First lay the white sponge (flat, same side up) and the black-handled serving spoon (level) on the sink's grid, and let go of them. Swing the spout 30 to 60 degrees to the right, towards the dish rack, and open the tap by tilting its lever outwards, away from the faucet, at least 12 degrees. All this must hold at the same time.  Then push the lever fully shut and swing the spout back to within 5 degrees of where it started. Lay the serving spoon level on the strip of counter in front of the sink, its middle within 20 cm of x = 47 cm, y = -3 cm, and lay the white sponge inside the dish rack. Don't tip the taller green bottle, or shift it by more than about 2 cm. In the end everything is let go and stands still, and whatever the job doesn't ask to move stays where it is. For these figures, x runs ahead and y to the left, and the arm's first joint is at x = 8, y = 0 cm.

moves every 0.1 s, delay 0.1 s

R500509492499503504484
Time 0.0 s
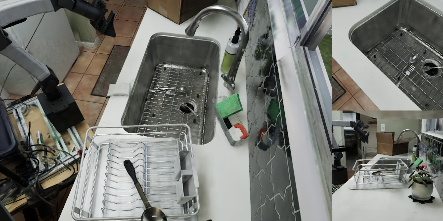C554 R437656469561566544557503418074

R500518484498506507484
R500529475496510512500
R497540470494512516506
R495543473494511517500
R494550473494511519500
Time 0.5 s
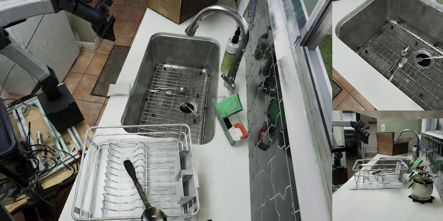C554 R439660460560572536548504412057

R494553471494512520500
R493550473494511519500
R491550473495511520500
R490550472495512520500
R490548473495511519500
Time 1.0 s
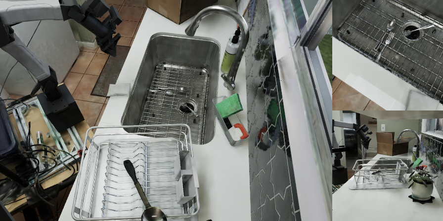C554 R439671450552582524535505406057

R488549473495511520500
R488547473495511519500
R488545474495511519500
R487536482497508516500
R487531484497507514500
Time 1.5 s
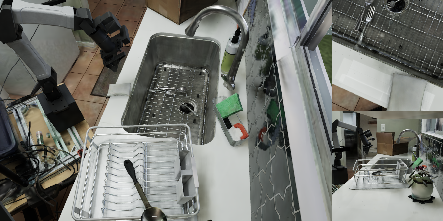C554 R439684440539591512520505402057

R486529485497507513500
R486531485497507513500
R485530486497506513500
R485527487497506512500
R486525489497505511500
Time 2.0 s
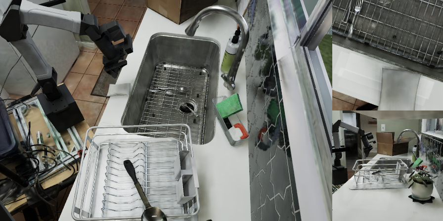C554 R439689436534594509514504401057

R486524489497505511500
R485524489497505511500
R485524488497505511500
R485522489497504510500
R485520491498504509500
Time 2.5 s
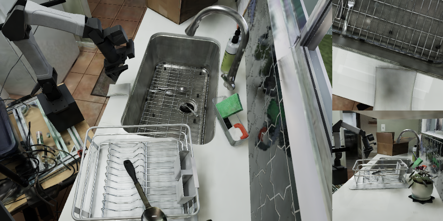C554 R439691434530595507510504401057

R485518493498503509500
R485517494498503508500
R486517495498502508500
R486516495498502508500
R488513496498502507500
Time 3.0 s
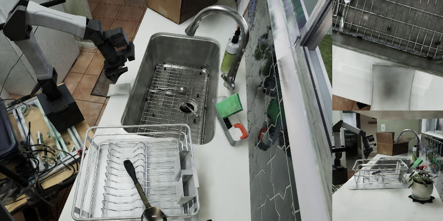C554 R437694433526596506509504400057

R493507497499502504500
R497503498
hold
hold
hold
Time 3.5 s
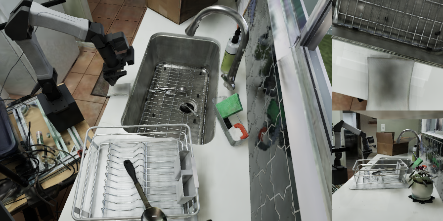C554 R435696433523597504507503400057

hold
R502508500500501500517
R504517499500502500517
R507526499500504500506
R507528498500504500500
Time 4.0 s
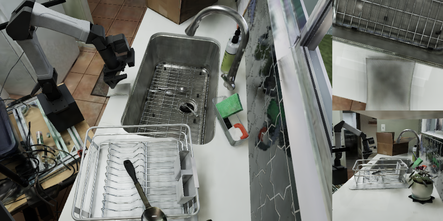C554 R436700432523597504505503400074

R507523498500504499500
R506519499
R507515500
R506513501
R505508500
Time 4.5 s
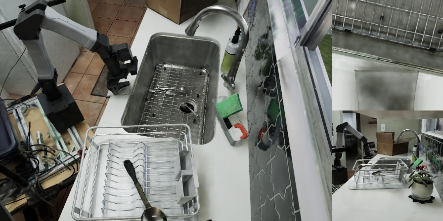C554 R437709432522597503502502400074

R505507501
R506507501
R505508501
R505509501
R505510501
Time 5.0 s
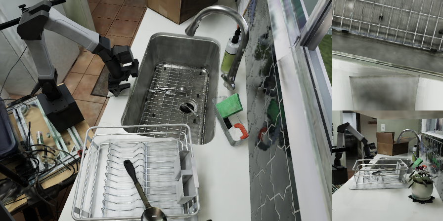C554 R438711432522597503502502400074

R505510501
R505510501
R505510501
R505510501
R505510501
R505510501
R505510501
R505510501
R504510501
R505510501500500499477
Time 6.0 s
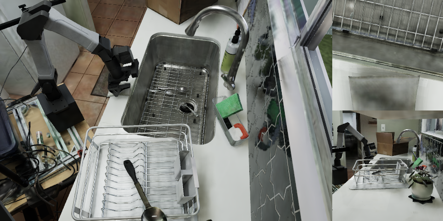C554 R438711432522597503502503400074

R504510501500500499477
R503509501500500500487
R503510501499499500488
R503509501499498500488
R503509500
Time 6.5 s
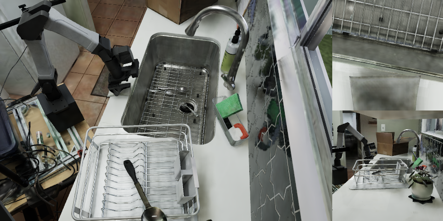C554 R438711432523597503500503400064

R503509500
R503509501
R503502501
R503494501
R503482501
R505470501
R511472502500498496490
R519476504501498492490
R517481504501498492490
R515483503501498493490
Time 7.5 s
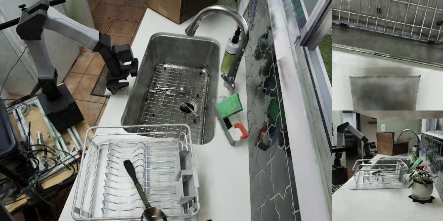C554 R435708431517599501500502400064

R515484503501498493490
R515484503501498493490
R513486503501498493490
R508491502501498496490
R503496501
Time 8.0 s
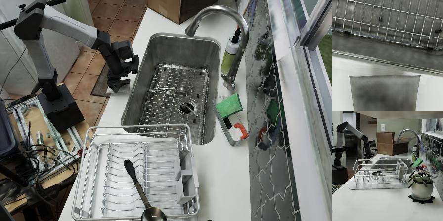C554 R439704432523597502501502400064

hold
hold
hold
R513500494500495500490
R526499487500491500490
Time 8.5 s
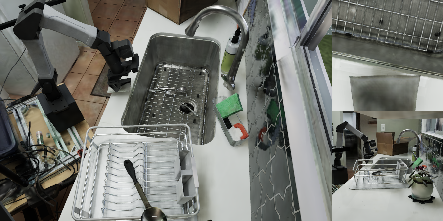C554 R440703431524597503503502400064

R535500481500487501490
R533506478500484503490
R531509479500482505490
R522510485501485504490
R524513486501484504490
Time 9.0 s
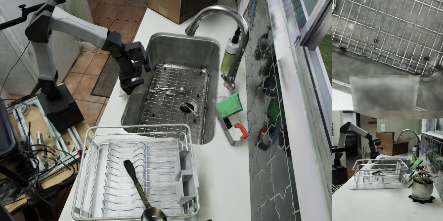C554 R456700423526596506518501402064

R526516485501483504490
R533519481501482504490
R521518485501486504490
R516528488501486503490
R513538491501486504490
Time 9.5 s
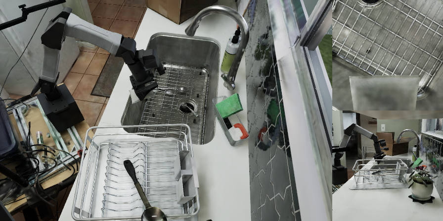C554 R468703416524597510536501407064

R515548490501485504490
R510541492501489504490
R505541494501491503490
R505544496501492502490
R502552496501492503490
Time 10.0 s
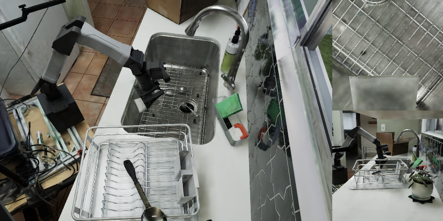C554 R475715413524596513549500413064

R494549497501494506490
R490552498502495507490
R489555498502495506490
R487562498502496506490
R481556499501497508490
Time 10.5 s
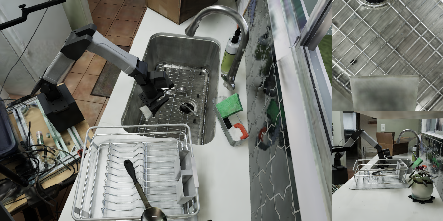C554 R480729412525596515555498416064

R478557500501498509490
R481558500501499507490
R481563500502499507490
R476555501502500509490
R475556501502500509490
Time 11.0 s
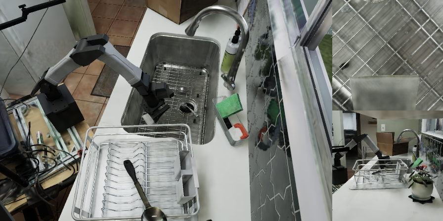C554 R480743412524596515557499418064

R480556500501500507490
R480547500501500506490
R479541501502501507490
R485535500501501505490
R486528500501501504514
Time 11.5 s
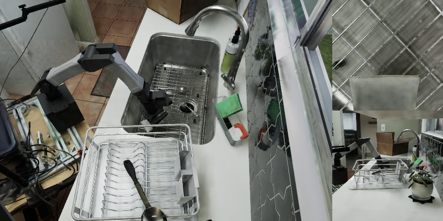C554 R478756412521597515557501418064

R485523500501501505500
R487516500501501504505
R488514500501501504494
R488514500501501504504
R488513500501501504506
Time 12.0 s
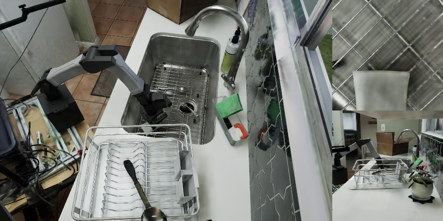C554 R477758412520597515557501418070

R488512500501501504500
R488511500501501504500
R486503499501501504500
R485494498501501504500
R482480495501501504500
R482467493
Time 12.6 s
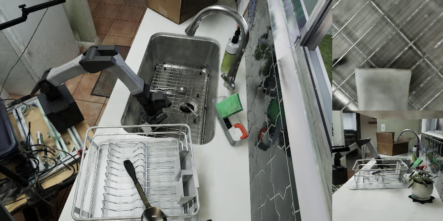C554 R475757412517597515557503418074

R488473494
R492486497
R488501500
R484507501502500504500
R484507501502500504500
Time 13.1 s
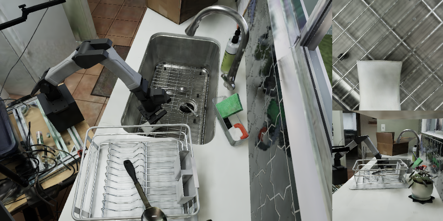C554 R475749410520597515557501418074

R488505501501500503500
R495502500
hold
hold
hold
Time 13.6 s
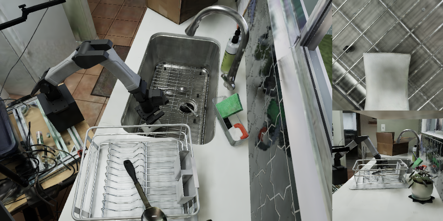C554 R472750410517597516557504418074

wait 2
R501485499501505499468
R501471499501509498468
R503450499502515496483
R506435500502520494505
R506429500502524493500
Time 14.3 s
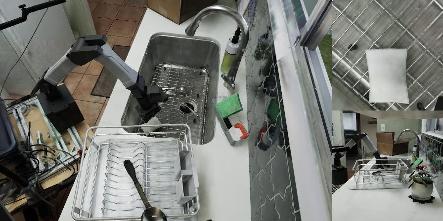C554 R471737410520597516549504413043

R504430499502526494500
R501435496502528494500
R501439492501529494500
R502441487500529492500
R503441483499529491500
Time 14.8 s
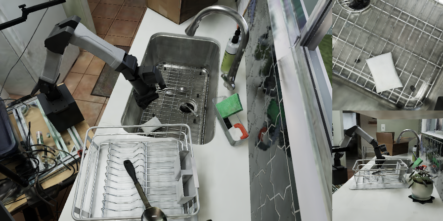C554 R470710410533594511521504402041

R505442480498529490500
R506443478498529489500
R508442476498529488500
R508441475498529487500
R508443472497529487500
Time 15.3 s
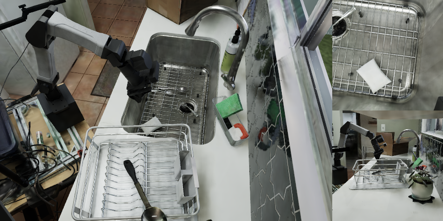C554 R469689403545589497488502401041

R507446469497528487500
R504453462497528488500
R502459456496529489500
R501469452496527491500
R501477452496524492500
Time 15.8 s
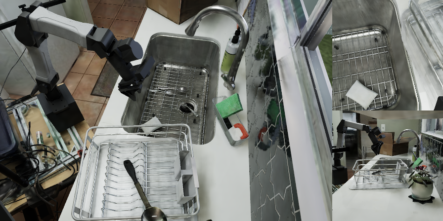C554 R469675391551584480460502408041

R500483454496521493500
R501487454496519494500
R503489453496518493500
R504491451496517493500
R505496465497513496500
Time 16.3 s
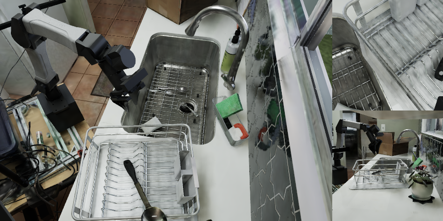C554 R465670372549579463437502422041

R506501465497512497500
R507505460497513497500
R505508453497515497500
R503507462498513498500
R504507463498512498500
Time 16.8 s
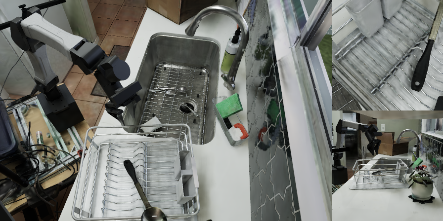C554 R463671357545576453426502433041

R506507461497512498500
R506509456497513497500
R503510463497512498500
R503510468498511499500
R506508472498509499500
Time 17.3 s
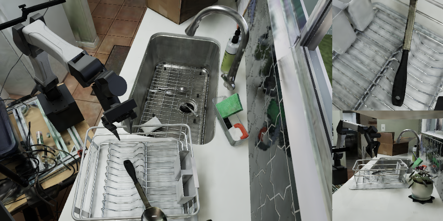C554 R462673346540574446419502442041

R507508472498509498500
R505508474498508498500
R505507478498507499500
R506506480498506499500
R508506482498506499500
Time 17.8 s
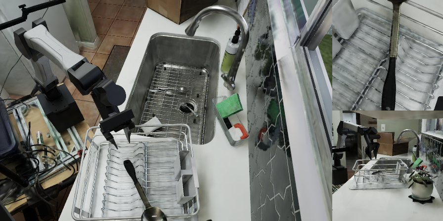C554 R461675339537573443415502447041

R507507482498506499500
R507507482499506499500
R506507482499506499500
R506506485499505499500
R506506489499504499500
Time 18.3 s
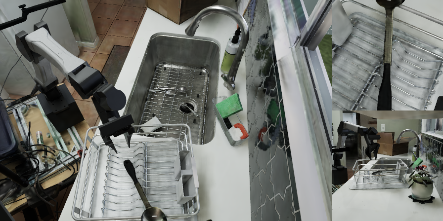C554 R461676335535573441413502450041

R507505491499503499500
R507505492499503499500
R507505492499503499500
R507505492499503499500
R505505494
R503503496
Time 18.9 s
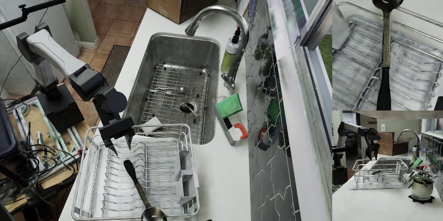C554 R462677334535572440412502452041

R502500498
R502498498
R501499499
hold
hold
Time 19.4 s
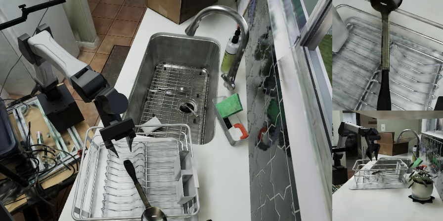C554 R463676333534571439412502453041

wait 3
R504508495500500500492
R507515488500500500492
R510524481
R511529476
R509521481
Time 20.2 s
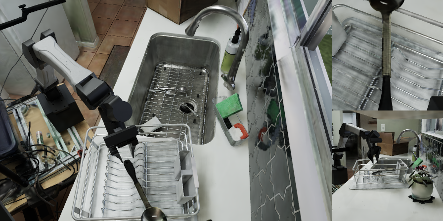C554 R466684327534571438411503455033

R510519482
R513518480500497500500
R514516480500497500500
R510518484501497501500
R508514488501497501500
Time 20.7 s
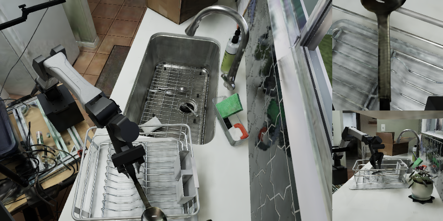C554 R471693319532572438410502455033

R507511491500496500500
R505505495500497500500
R503502498500497500500
R502499500
hold
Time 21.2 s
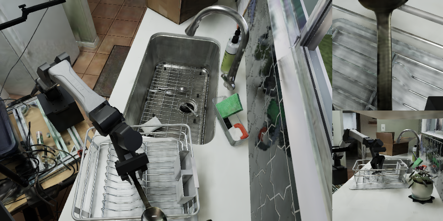C554 R472696316533572438411502455033

hold
R502499500
R501499500501498500468
R501500500500498500468
R499502500501499500483
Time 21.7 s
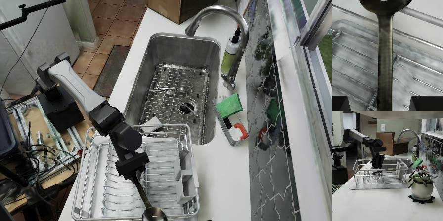C554 R473695316535571439412503453014

R498502501501500501487
R498502500500500501487
R498502500500500501487
R497495502
R495489503
R493478506
R492466507
R495465505
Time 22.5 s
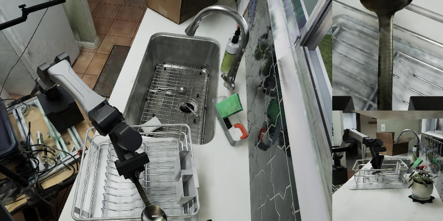C554 R470696318532575442412500452014

R499464501497501496490
R501464500496501495490
R503464500495500494490
R504464500495500494490
R504464501495500494490
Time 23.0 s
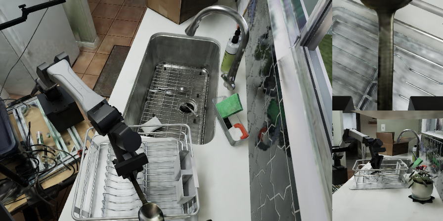C554 R469696318531576443412500453014

R504467501496500494490
R503475501497500496490
R502489501
R501502501
R500506500
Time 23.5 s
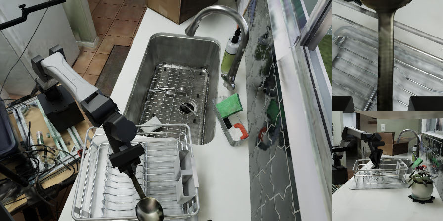C554 R470686318535571439412502452014

R500506500
R500506500
R500506500
R500506500
R500505500
R500505500
R501505500
R501505499
R500505499
R500506500
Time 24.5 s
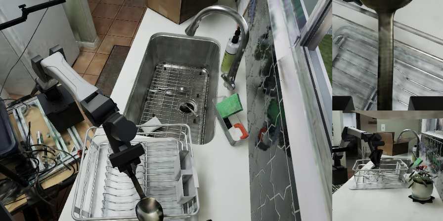C554 R470685318535571439412502453014

R500506500
R500505500
R500503500
hold
hold
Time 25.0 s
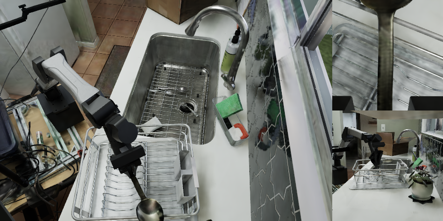C554 R470687318534572440412502453014

hold
R496485504
R491472509
R485451515
R481428519497500496490
R488427512494500493490
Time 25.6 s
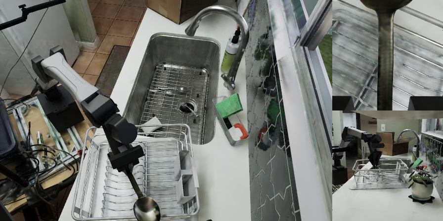C554 R464686323528579445412499453014

R485422518491500491490
R475431530493500493490
R470452542497499497490
R473469546
R477483547
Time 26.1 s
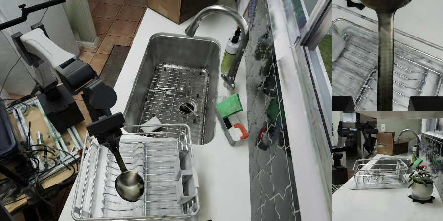C554 R457662332535571440412503452014

R484494534
R493497533500499501490
R500498537
R504498546500498501490
R502495538
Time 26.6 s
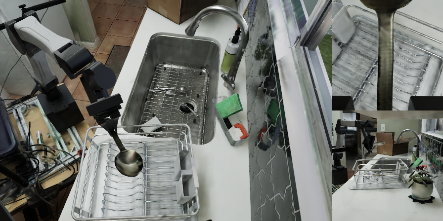C554 R457662347536573442414502449014

R503495534500500500490
R504497534500501501490
R509500540500500501490
R509498532
R508499531500501500490
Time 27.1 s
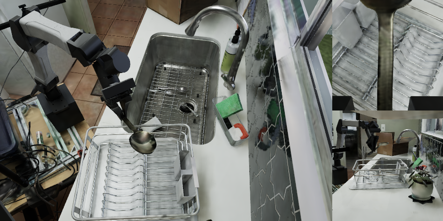C554 R463663362538575445416503445014

R507501532501502501490
R512501537501501501490
R513499529
R513502528500501500490
R511505530
